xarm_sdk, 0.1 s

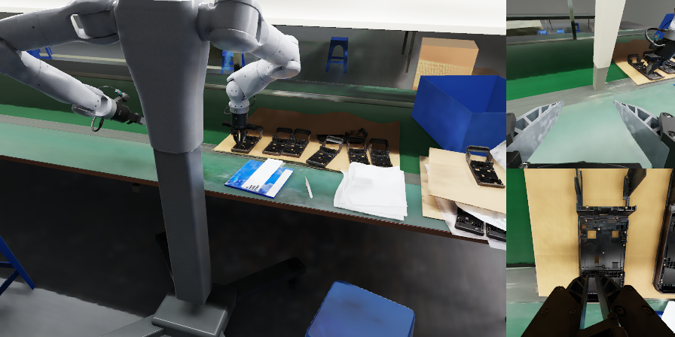R 404 -59 25, 0 0 -100, -4 -100 0, 8. L 248 304 146, 78 -21 -59, -26 -97 0, 83. Camera -923 -519 723, 83 25 -50, 29 -96 0
right.set_servo_cartesian([403.7, -59.0, 24.5, -180.0, 0.1, -2.1])
right.set_gripper_position(81)
left.set_servo_cartesian([248.4, 304.1, 145.6, -179.9, -54.1, -15.2])
left.set_gripper_position(850)

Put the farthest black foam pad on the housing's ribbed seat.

right.set_servo_cartesian([403.6, -59.2, 24.3, -180.0, 0.1, -2.1])
right.set_gripper_position(70)
